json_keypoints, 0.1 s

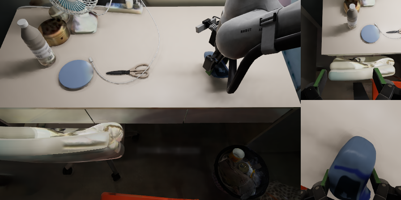R 571 -233 791, -2 1 -100, 59 -81 -2, 76. L 353 452 1144, 50 2 -86, 1 -100 -1, 90. Camera 92 2 1445, 46 2 -89, 1 -100 -1
{"right": {"points": [573.2, -234.5, 911.0, 542.3, -194.5, 792.0, 599.4, -272.3, 790.1]}, "left": {"points": [292.7, 450.5, 1247.9, 353.5, 397.3, 1143.5, 352.7, 507.3, 1144.9]}}

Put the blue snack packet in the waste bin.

{"right": {"points": [543.6, -272.8, 922.7, 507.3, -235.2, 804.4, 574.5, -304.4, 801.2]}}
